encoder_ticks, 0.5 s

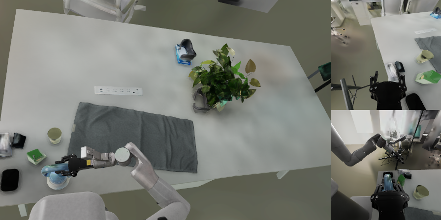R joints 18 40 -38 -116 31 21 47, 300 38 211, 2 96 -29, 100 -2 1, 31. L joints 4 15 -24 -115 14 56 -53, 462 324 120, 77 -24 -60, -28 -96 2, 70. Camera 15 14 1236, 43 -39 -82, -19 -92 34
2248,2507,1615,726,2396,2290,2588,31,2096,2218,1775,739,2209,2681,1442,70

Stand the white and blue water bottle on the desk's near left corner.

2241,2505,1611,734,2391,2280,2588,70,2096,2218,1775,739,2209,2681,1442,70
